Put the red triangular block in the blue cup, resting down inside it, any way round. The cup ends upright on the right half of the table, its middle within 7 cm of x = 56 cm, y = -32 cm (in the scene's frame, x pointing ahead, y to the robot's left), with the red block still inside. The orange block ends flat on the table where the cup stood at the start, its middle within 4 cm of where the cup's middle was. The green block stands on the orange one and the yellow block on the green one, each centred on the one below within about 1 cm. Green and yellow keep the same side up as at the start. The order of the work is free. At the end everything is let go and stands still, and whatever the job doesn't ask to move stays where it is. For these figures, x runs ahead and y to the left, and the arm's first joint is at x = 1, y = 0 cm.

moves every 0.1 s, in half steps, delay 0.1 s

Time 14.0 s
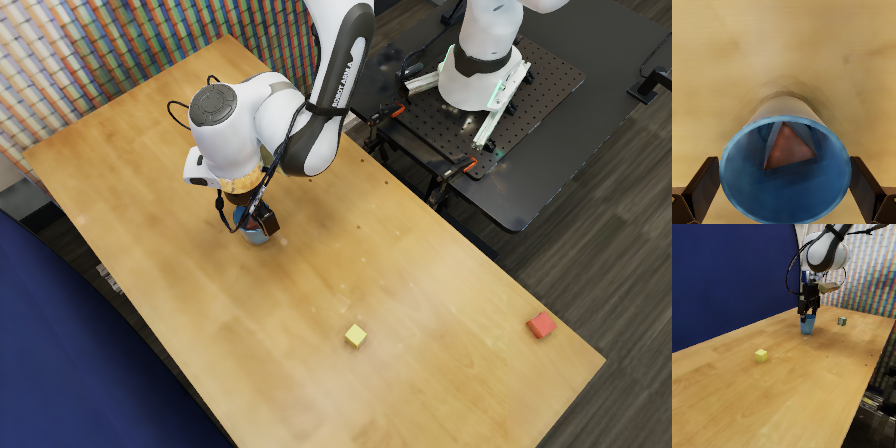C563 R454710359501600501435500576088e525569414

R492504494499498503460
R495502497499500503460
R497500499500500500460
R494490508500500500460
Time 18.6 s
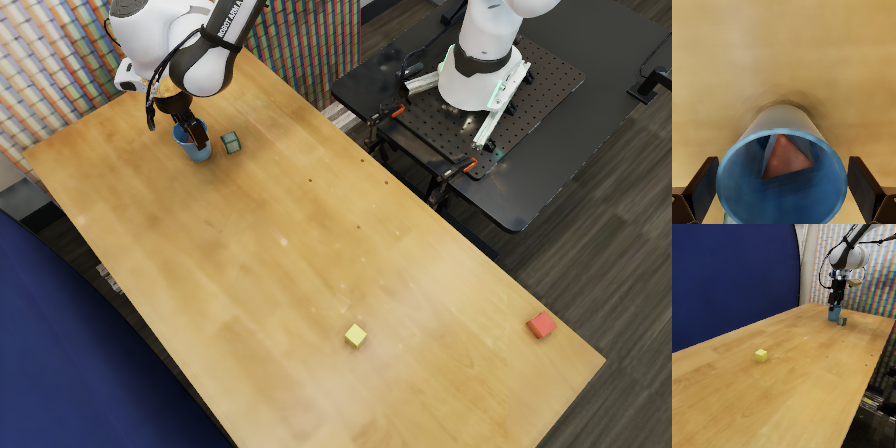C563 R414711412501600500435501576088e509578433

R491488499
R493472498
R502430493
R518392490
R561362469
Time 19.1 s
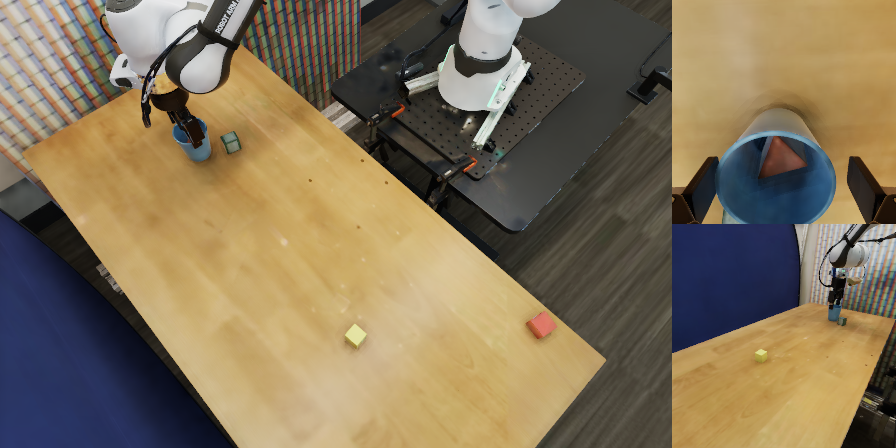C563 R412705411500600500435500576088e512575433

R602346451502504499500
R650372431502506499500
R682402420502510499500
R699446419504510499500
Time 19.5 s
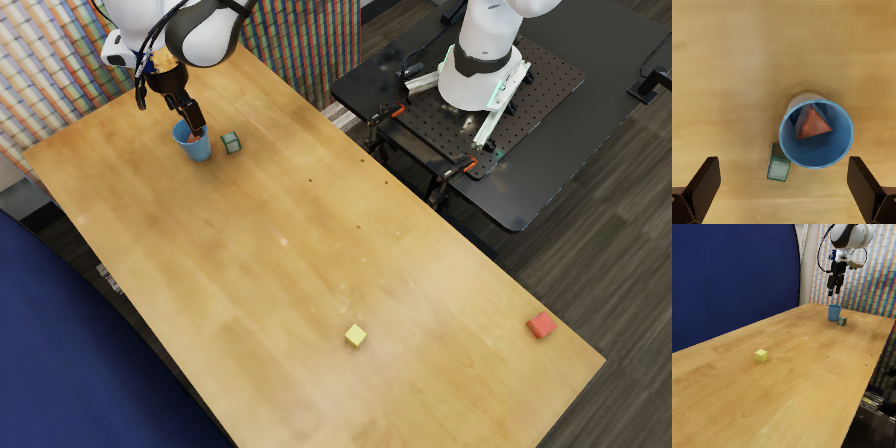C563 R424685400500600498435501576088e523563432

R702476424504510501500
R693496429503512503482
R686506432502512506482
R680510433503512508485
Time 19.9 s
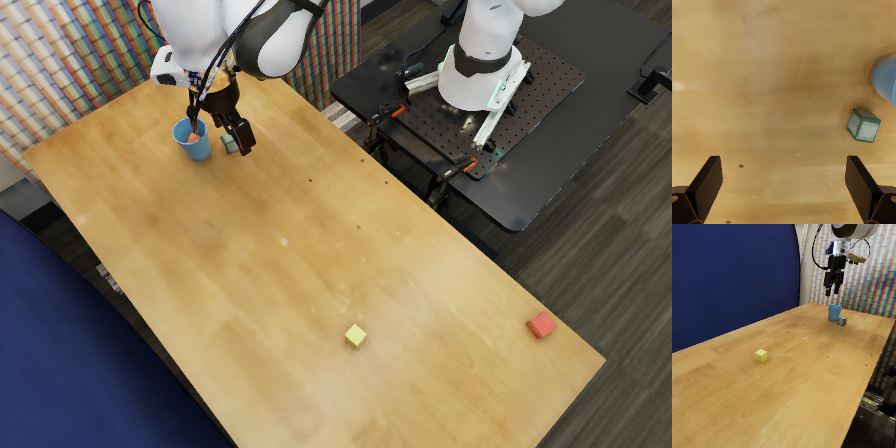C563 R452684385504600499437503578076e539554431

R676512433503510508494
R673514432501510508500
R669516431501510508500
R666520430501512508500
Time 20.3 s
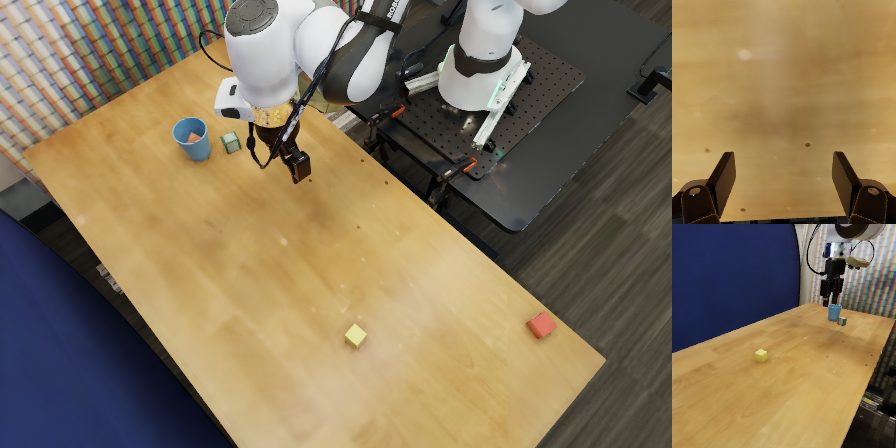C563 R478687371504600500439502579070e549550429

R664522428501512508500
R664526428499510509500
R661528427499510509500
R657532428499510509500
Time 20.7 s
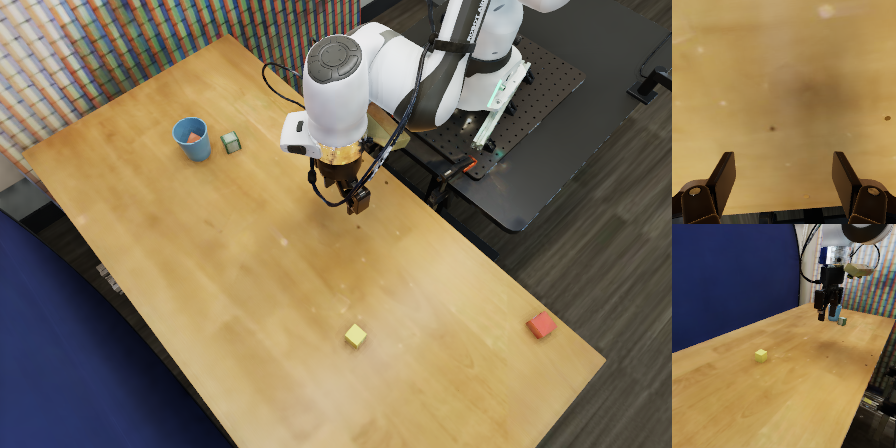C563 R504692357504600501441502581070e555549427

R655534427499510509500
R654538423499510509500
R654544419498510507500
R656550416497510505500
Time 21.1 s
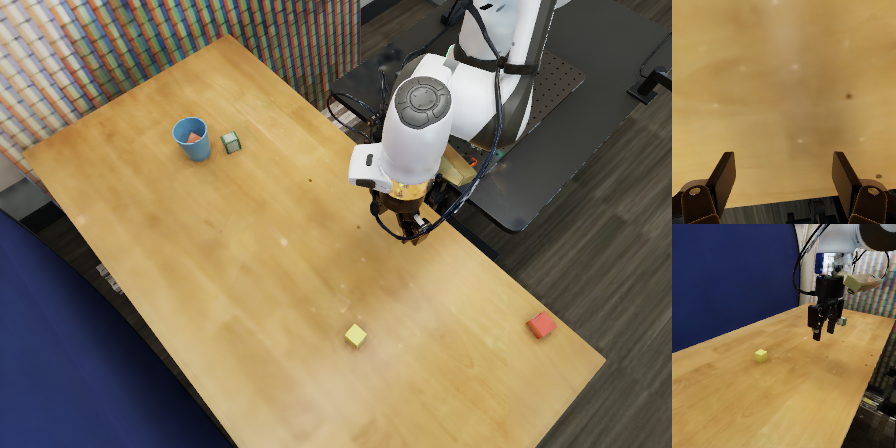C563 R529697345501600501444500583070e559550422

R654552413497510503500
R652550407499512503500
R652550401498512501500
R654550398496510501500
